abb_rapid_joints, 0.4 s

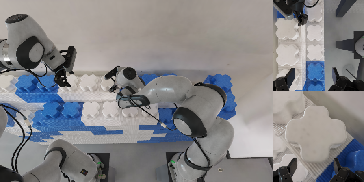R joints 29 14 13 -126 -6 166 0, 498 145 1092, 33 32 -89, 71 -70 1, 78. L joints -33 -39 30 -122 11 88 82, 370 342 1369, 0 -14 -99, -100 0 0, 78. Camera -80 21 2019, 50 -3 -86, -2 -100 2
T_ROB_R: MoveAbsJ [28.5,14.3,13.2,-125.8,-5.6,166.5,-0.2], vmax, fine, tool0;
T_ROB_R: g_MoveTo 77.6;
T_ROB_L: MoveAbsJ [-32.5,-38.5,29.9,-121.8,10.7,88.5,82.2], vmax, fine, tool0;
T_ROB_L: g_MoveTo 78.2;

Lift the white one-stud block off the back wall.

T_ROB_R: MoveAbsJ [29.7,18.8,12.1,-122.6,-6.9,168.1,0.7], vmax, fine, tool0;
T_ROB_R: g_MoveTo 78.3;
T_ROB_L: g_MoveTo 78.3;
